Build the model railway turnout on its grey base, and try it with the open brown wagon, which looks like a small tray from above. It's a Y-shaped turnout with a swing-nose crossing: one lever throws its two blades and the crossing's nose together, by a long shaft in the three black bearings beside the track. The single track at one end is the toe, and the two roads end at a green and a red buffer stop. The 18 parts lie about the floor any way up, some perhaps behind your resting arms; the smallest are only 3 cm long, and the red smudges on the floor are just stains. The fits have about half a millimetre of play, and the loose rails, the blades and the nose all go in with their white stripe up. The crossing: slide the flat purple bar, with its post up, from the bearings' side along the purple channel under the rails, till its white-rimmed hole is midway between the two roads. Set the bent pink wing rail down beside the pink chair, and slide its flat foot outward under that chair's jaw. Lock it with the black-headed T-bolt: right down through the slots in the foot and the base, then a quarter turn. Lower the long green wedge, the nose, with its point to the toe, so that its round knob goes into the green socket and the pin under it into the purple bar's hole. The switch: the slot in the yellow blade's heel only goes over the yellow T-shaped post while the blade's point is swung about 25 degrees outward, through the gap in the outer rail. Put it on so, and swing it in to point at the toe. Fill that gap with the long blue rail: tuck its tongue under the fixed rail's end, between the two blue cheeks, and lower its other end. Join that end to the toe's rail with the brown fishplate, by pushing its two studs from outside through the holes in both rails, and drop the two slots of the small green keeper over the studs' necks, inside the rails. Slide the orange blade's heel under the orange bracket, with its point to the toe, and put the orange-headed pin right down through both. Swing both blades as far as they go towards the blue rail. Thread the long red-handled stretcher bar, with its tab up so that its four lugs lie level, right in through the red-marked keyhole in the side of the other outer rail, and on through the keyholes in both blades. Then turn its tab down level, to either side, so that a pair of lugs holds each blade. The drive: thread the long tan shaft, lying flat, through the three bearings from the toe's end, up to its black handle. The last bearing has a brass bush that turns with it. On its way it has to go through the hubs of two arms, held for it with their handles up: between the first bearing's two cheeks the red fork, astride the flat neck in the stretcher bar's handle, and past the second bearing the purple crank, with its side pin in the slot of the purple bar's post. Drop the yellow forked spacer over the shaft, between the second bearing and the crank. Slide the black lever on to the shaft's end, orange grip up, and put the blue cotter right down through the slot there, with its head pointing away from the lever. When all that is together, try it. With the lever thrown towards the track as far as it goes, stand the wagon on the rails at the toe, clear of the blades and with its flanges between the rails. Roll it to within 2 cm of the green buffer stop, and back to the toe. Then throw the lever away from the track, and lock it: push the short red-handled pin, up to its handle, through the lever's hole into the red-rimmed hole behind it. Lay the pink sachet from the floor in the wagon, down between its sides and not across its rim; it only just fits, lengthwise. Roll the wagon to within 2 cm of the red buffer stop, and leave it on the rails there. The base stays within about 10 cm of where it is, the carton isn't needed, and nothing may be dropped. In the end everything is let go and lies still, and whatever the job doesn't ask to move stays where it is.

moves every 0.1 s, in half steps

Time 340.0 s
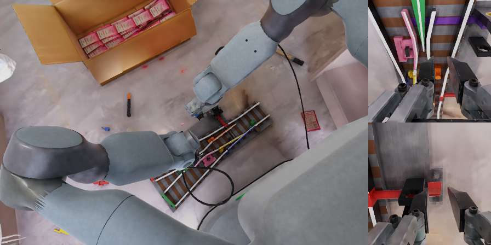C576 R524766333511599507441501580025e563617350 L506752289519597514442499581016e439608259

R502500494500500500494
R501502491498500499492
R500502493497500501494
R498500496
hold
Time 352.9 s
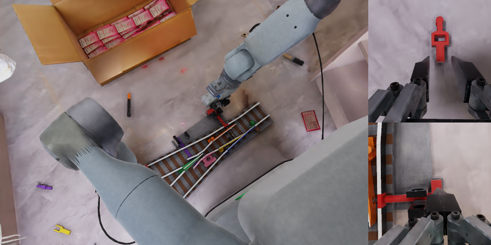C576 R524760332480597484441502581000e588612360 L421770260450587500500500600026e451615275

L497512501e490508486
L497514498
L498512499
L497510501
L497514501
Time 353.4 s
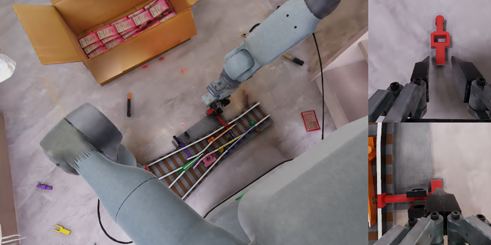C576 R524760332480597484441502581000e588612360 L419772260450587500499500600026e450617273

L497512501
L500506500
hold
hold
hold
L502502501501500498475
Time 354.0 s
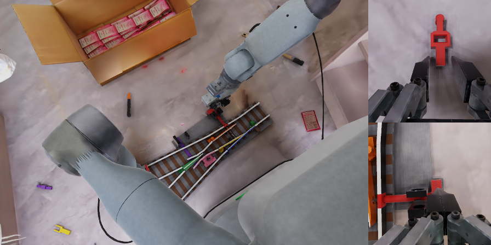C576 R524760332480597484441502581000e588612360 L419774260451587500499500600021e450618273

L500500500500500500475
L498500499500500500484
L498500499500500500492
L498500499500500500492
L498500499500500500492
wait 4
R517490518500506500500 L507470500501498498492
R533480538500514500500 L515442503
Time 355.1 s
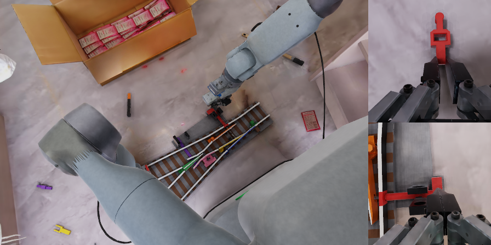C576 R526759334480597484444502583000e590611360 L420770261451587501499499600010e449615273

R542474553500518500500 L522426503501498496492
R528480535500512500500 L523450498
R529480533500514500500 L525452502500494488492
R536476540500518500500 L536444507501490479492
R543472554502520501500 L535432516504488479492
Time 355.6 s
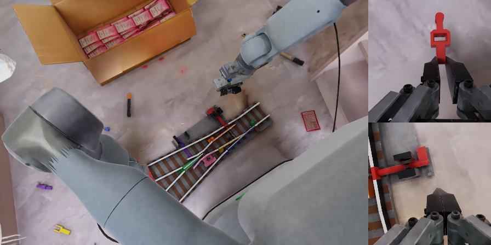C576 R536753345478597487457502590000e601605363 L426756263461592500494498600010e446597272

R524482532502510501500 L543438518505488477492
R506494509e503488502 L552444519504488476492
R497498498 L550446523504488476492e478428457
L554454528505488477492e477440451
L559458534508488477492
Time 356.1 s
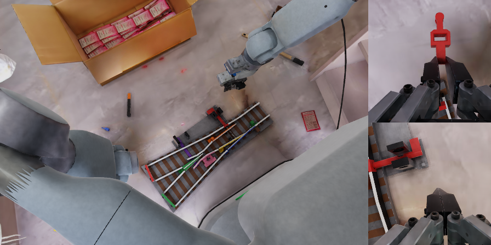C576 R538752347478597489459501591000e604603363 L438744268480598500483496598010e441580264

L567460536506490476492
L541474522503492485492
L543480526504494486492
L558478528506492480492e488484471
L569474537508490477492e487482468
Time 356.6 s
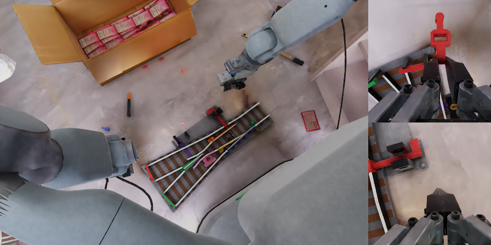C576 R538752347477597489459501591000e604603363 L451737276497600504474496597010e439574259

L546480528505494484492
L548484529504494486492
L560484532505492482492
L572484540507492478492
L549488527505494484492
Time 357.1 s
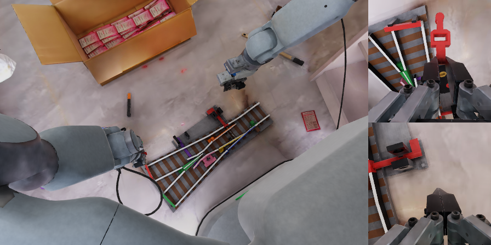C576 R538752347477597489459501591000e604603363 L463734284511599509468495594010e438573255

L551492528505496484492
L560492532505494482492
L568492542507492478492
L544494531504494486492
L544498528504494486492
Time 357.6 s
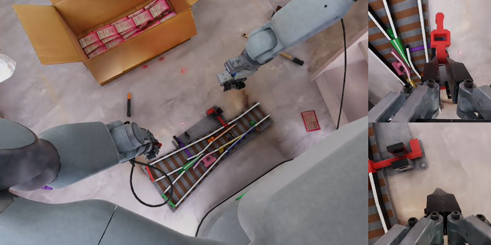C576 R538752347477597489459501591000e604603363 L477732291525596514462496592010e437575254

L555498536506494483492
L564500541509494479492
L544500531506496487492
L543502530506494487492
L554502538508492484492e493538496
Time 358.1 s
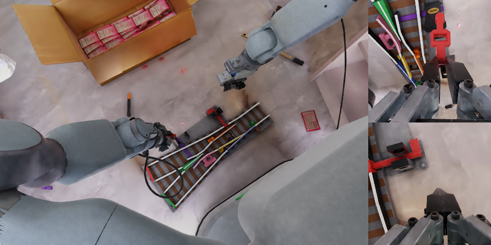C576 R538752347477597489459501591000e604603363 L490732300537590521457497590010e436582255

L564504541509492479492e492546497
L545504529507496485492
L543506533506496487492
L553508539509494482492
L564510544511494479492
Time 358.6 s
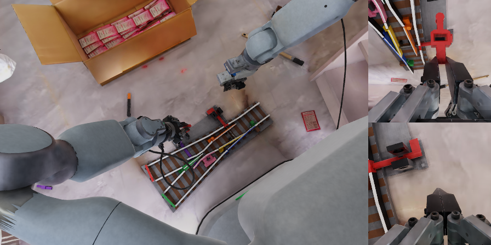C576 R538752347477597489459501591000e604603363 L503733309550581530452497588010e435592256

L542510527506494487492
L545510529507494485492
L556512539512494482492
L564518541511494479492
L542512527506496487492e506548499
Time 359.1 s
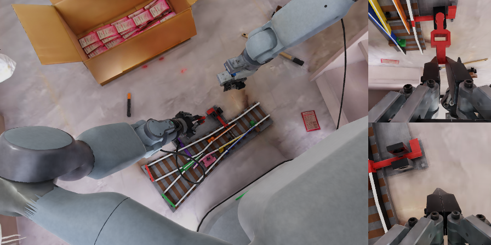C576 R538752347477597489459501591000e604603363 L516736317559571539447498585010e437604258

L538514530509496487492e508556495
L547516538513492480492
L549522532513492480492
L530514520508496488492
L522514517504498493492
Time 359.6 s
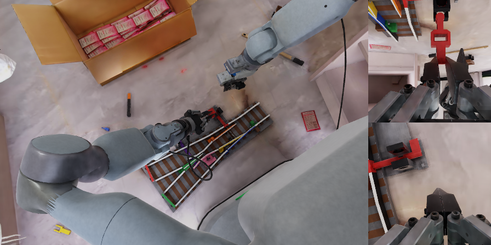C576 R538752347477597489459501591000e604603363 L525740323566559547443498582010e440618257

L524514522506498494492
L526516519504498493492e511544490
L521512516503498495492e506540483
L513508516503498495492
L511506512503498495492
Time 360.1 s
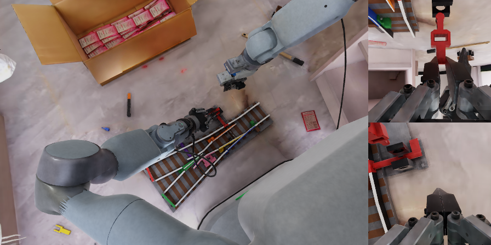C576 R538752347477597489459501591000e604603363 L529743327568554550442498581010e442626256

L512508510
L515506510502498497492
L516504513e505526484
L511504509502500497492e503526481
L505500508
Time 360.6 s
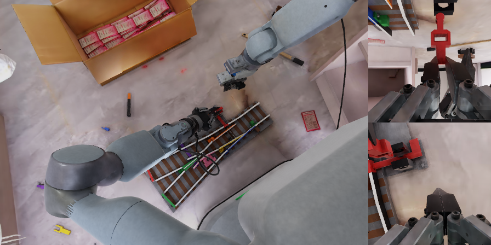C576 R538752347477597489459501591000e604603363 L532744328569551551441498581010e444630255

L498500506
hold
hold
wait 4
L502508501499498497492
L500516500
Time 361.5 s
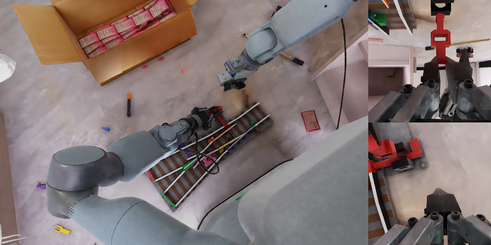C576 R538752347477597489459501591000e604603363 L532745329569550552441498580010e444632254

L501516498
L502510501e504518483
L503508502e501520479
L499508502
L497512501
